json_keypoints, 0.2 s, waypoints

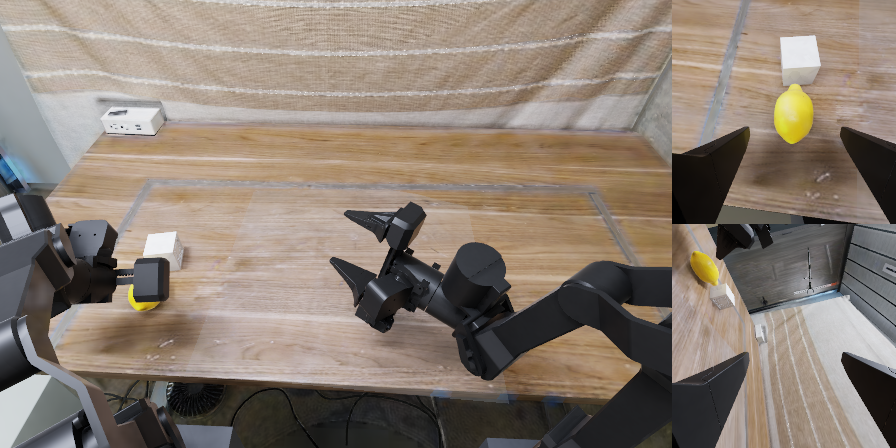R 270 26 182, 51 85 13, 15 -23 96, 86. L 242 374 93, 56 5 -83, 10 -99 1, 86. Camera -123 18 614, 70 4 -71, 4 -100 -1
{"right": {"points": [208.8, -75.8, 166.5, 262.1, 38.6, 130.9, 277.9, 13.9, 232.6]}, "left": {"points": [174.5, 367.5, 192.3, 247.2, 321.5, 93.4, 236.2, 426.5, 92.8]}}

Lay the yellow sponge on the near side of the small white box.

{"right": {"points": [208.8, -75.8, 166.7, 262.3, 38.6, 131.1, 277.9, 13.9, 233.0]}, "left": {"points": [166.9, 366.0, 209.4, 239.2, 319.8, 110.2, 228.7, 425.2, 110.0]}}
